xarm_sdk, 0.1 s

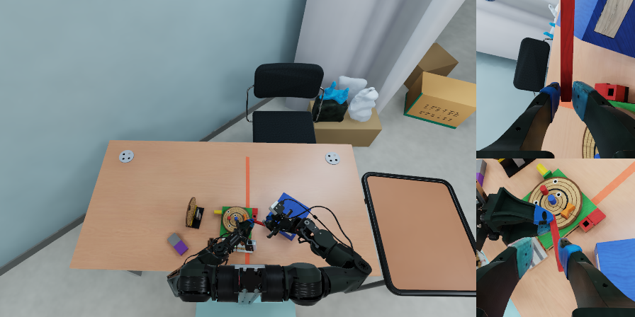R 267 -83 207, 36 67 -65, 74 -63 -24, 21. L 283 -25 127, 71 -68 -17, -35 -14 -92, 9. Camera -84 30 1320, 51 1 -86, 1 -100 0
right.set_servo_cartesian([267.5, -82.8, 206.9, -159.7, -45.9, 34.4])
right.set_gripper_position(189)
left.set_servo_cartesian([283.3, -25.0, 126.9, -100.3, -20.0, -130.1])
left.set_gripper_position(85)

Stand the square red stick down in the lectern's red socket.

right.set_servo_cartesian([265.0, -75.5, 191.0, -152.5, -48.3, 23.2])
right.set_gripper_position(199)
left.set_servo_cartesian([295.3, -6.0, 123.7, -102.3, -30.1, -137.7])
left.set_gripper_position(0)
